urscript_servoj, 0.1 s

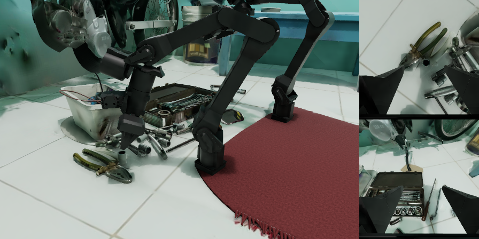R joints 1 71 74 -44 -1 1, 354 -217 289, 75 3 -66, 3 -100 -2, 86. L joints 35 64 40 -46 -6 -17, 179 379 89, 21 27 -94, 80 -60 0, 86. Camera -348 712 409, 64 -66 -40, -72 -70 0
servoj([0.0257, 1.2316, 1.2907, -0.7766, -0.0129, 0.0117]) # right
rq_move(0) # right
servoj([0.6116, 1.1212, 0.6969, -0.8082, -0.1050, -0.2967]) # left
rq_move(0) # left

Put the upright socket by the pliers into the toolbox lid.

servoj([0.6044, 1.1348, 0.6874, -0.7856, -0.1072, -0.3032]) # left
rq_move(118) # left
